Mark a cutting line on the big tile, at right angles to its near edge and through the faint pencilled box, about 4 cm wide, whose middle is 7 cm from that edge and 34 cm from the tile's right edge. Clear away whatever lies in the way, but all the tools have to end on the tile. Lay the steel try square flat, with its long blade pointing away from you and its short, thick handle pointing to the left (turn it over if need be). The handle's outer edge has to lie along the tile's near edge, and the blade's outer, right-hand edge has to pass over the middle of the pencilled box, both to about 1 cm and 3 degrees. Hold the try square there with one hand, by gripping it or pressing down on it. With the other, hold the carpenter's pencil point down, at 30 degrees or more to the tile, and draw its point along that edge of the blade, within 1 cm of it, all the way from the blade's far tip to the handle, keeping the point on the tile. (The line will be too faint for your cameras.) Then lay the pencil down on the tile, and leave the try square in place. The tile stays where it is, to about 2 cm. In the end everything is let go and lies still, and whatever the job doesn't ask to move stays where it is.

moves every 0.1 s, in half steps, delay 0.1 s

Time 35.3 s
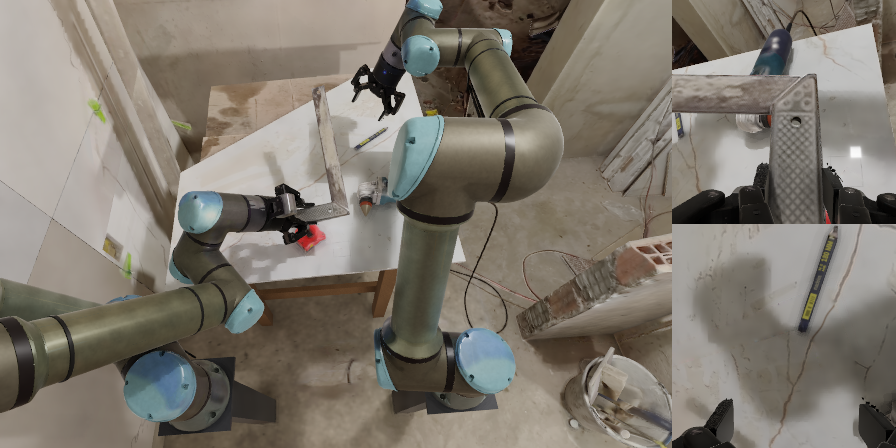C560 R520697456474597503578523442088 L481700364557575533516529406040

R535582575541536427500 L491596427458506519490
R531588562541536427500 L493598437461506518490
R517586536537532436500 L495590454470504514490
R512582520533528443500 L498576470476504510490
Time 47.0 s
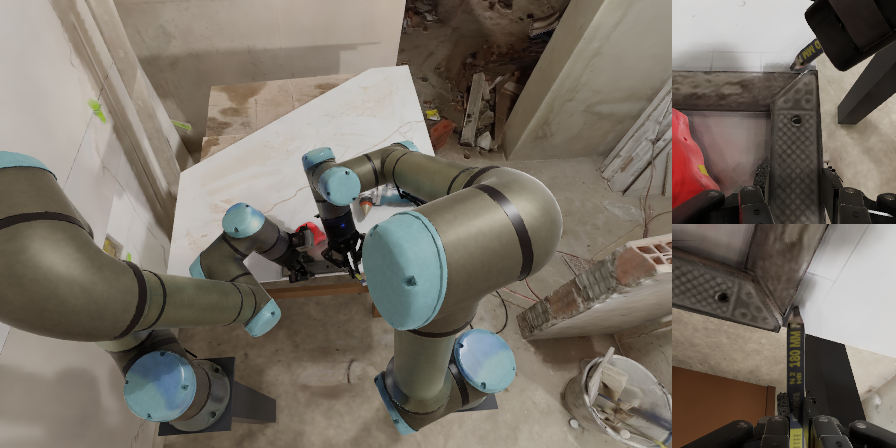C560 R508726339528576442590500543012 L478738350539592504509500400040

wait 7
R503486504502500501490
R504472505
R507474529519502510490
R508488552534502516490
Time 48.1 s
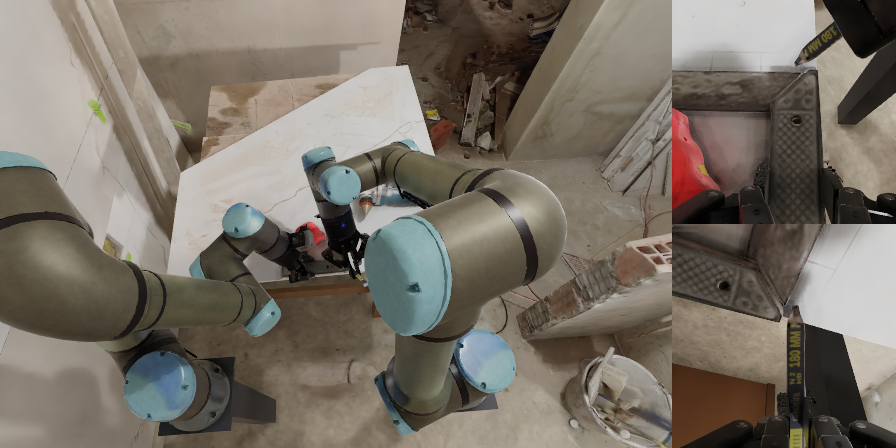C560 R509723340527578444590500543012 L478738350539592504509500400040

R513512586559504525490
R514524605570504530490
R513530611575506533490
R511528603569504532490
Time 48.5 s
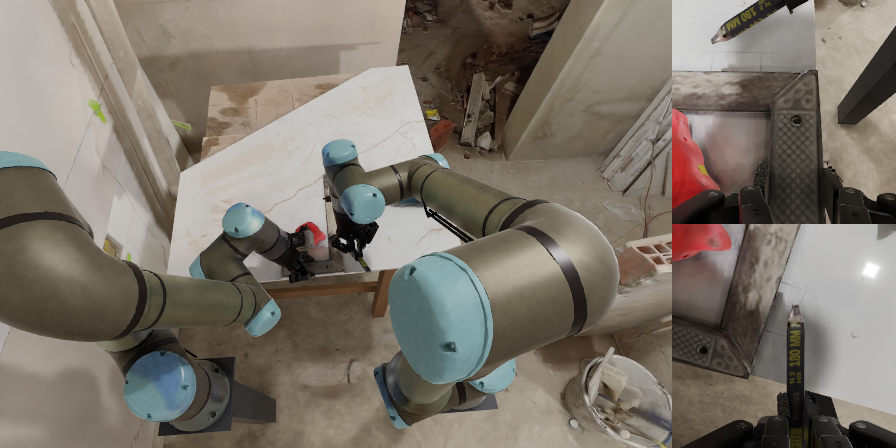C560 R511727358509598481592500540012 L478738350539592504509500400040

R509546573550504522490
R506562548533502515490
R503554520512502507490
R502534508
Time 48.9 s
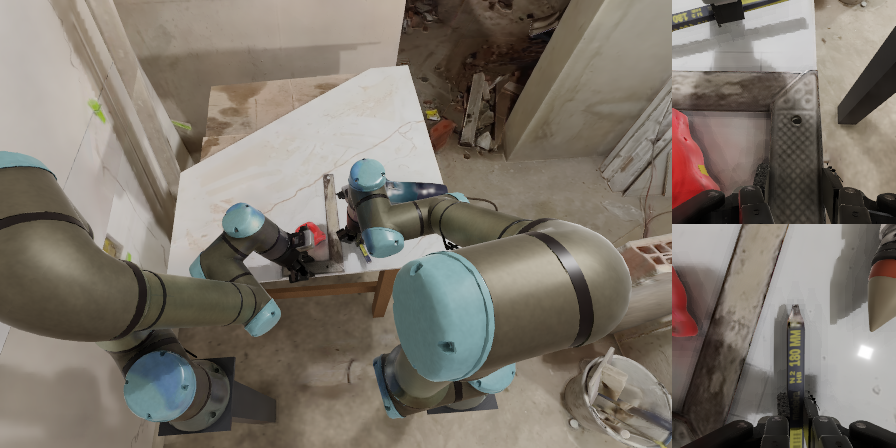C560 R512736368497600505592500538012 L478738350539592504509500400040

R502514501
R500508500
hold
hold
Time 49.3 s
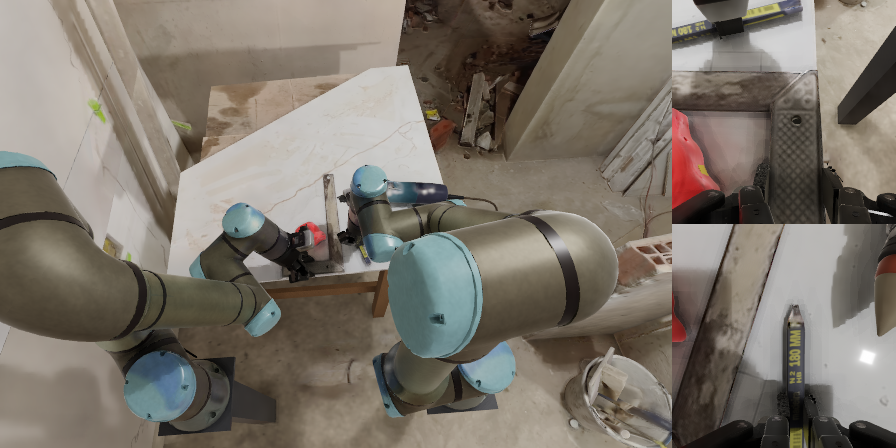C560 R512738369497600505592500538012 L478738350539592504509500400040

hold
R500498500500500500524 L500500500500500500517
R500498500500500500524 L500500500500500500517
R500498500500500500524 L500500500500500500517
R502498501500500500513 L500500500500500500512
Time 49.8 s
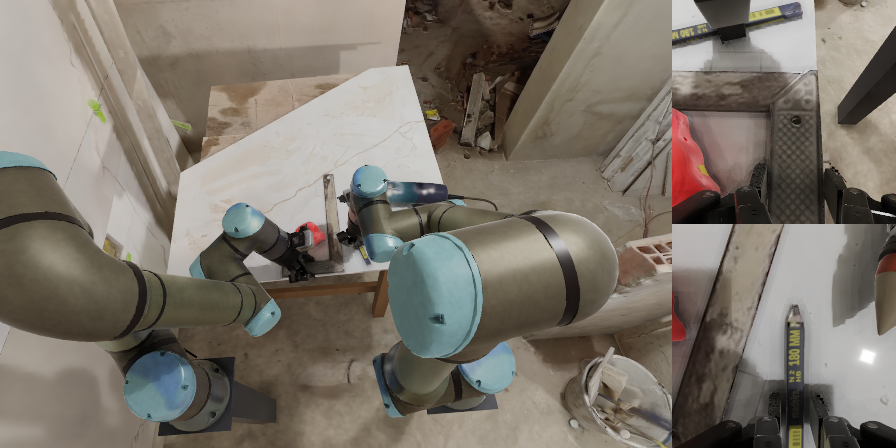C560 R512738368497600505592500538035 L478738350539592504509500400057

R502482501 L500482500
R500468500 L500466500
R505426503 L489424499
R514396503 L479394498
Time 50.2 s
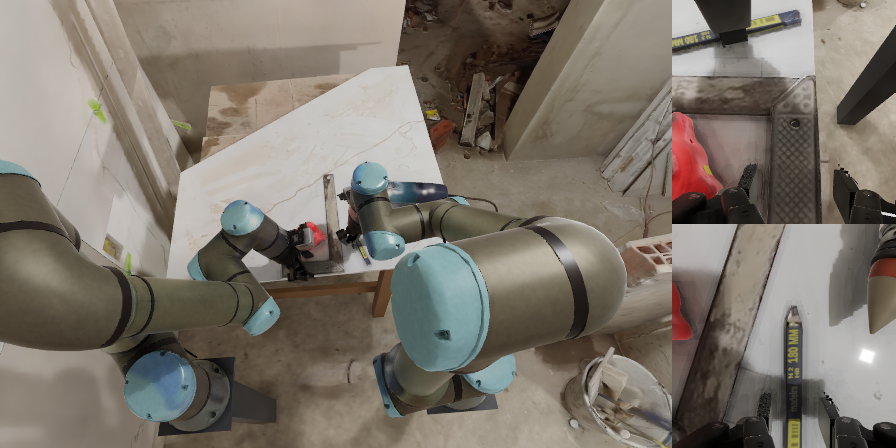C560 R512733368498600505592501538036 L478732350539592503509500400057

R529374504 L456374497
R540378506 L444380495
R536410505 L448414495
R525440504 L467440498
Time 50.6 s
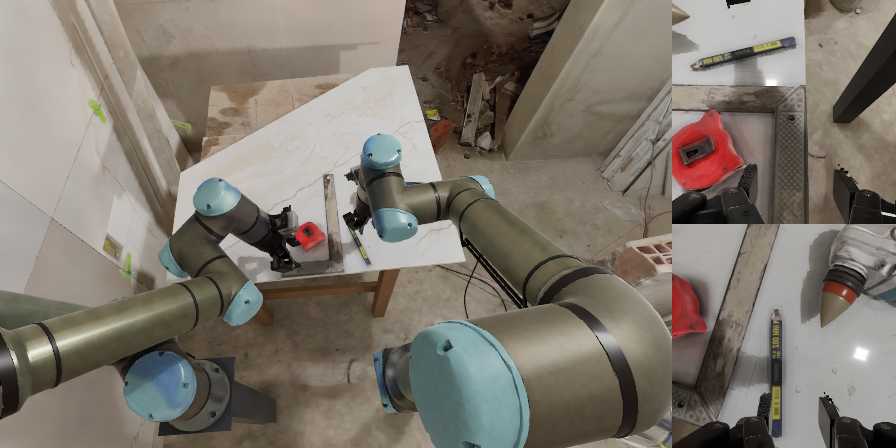C560 R518711369497600505592500538036 L469711349539592504509500400057

R511476501 L487476500
R504488502 L496488500
hold
hold
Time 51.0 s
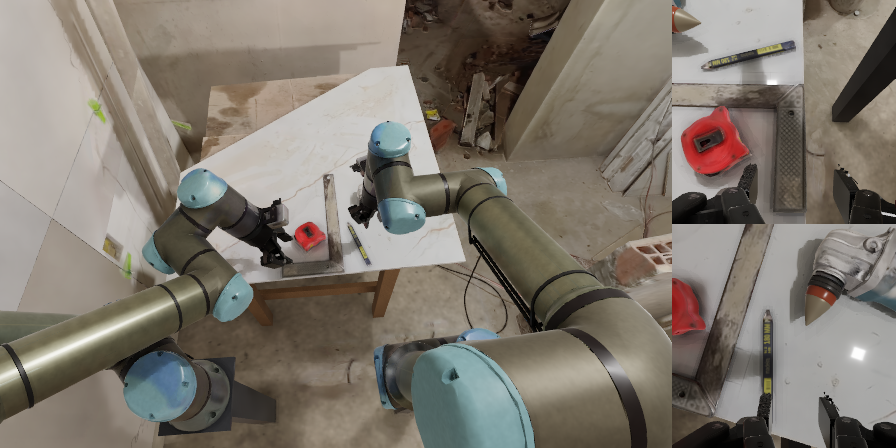C560 R519708369497600505592500538036 L467708349540592504509500400057

hold
hold
hold
hold
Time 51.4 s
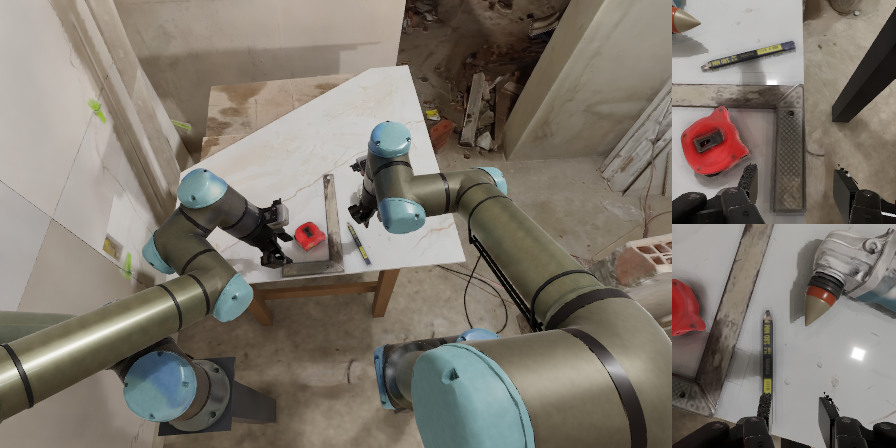C560 R519708369497600505592500538036 L467707349540592504509500400057

hold
hold
hold
hold
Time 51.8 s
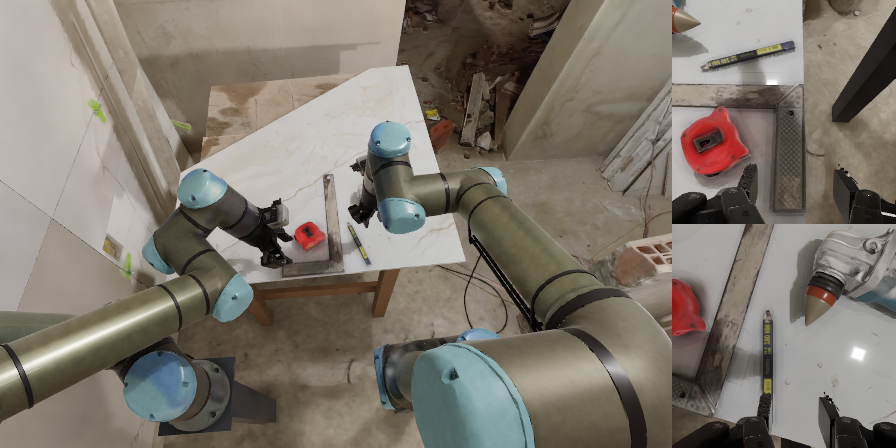C560 R519708369497600505592500538036 L467708349540592504509500400057

hold
hold
hold
hold
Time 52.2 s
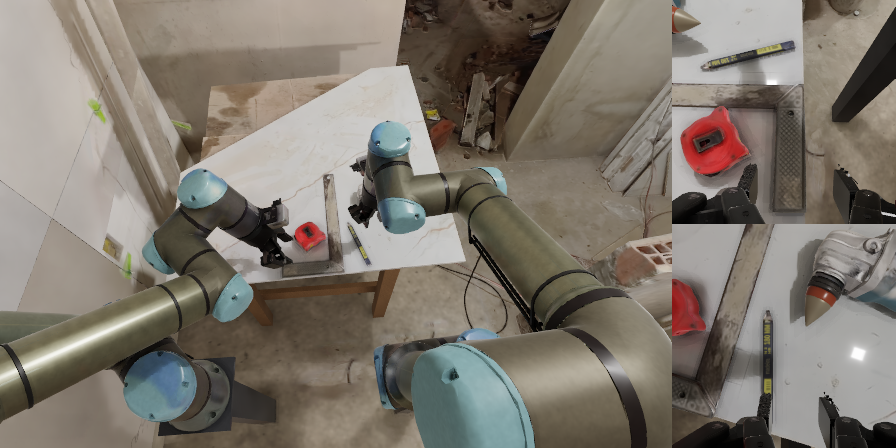C560 R519708369497600505592500538036 L467708349540592504509500400057

done
